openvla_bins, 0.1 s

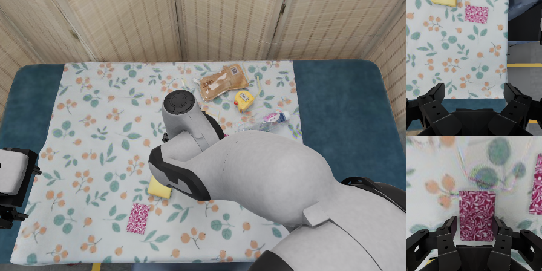R -57 50 887, -1 38 93, 97 22 -8, 51. L -367 123 569, -1 40 92, -5 91 -40, 85. Camera 863, -1 -38 -92

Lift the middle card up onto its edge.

128 129 130 128 128 128 229 128 128 128 128 128 128 255
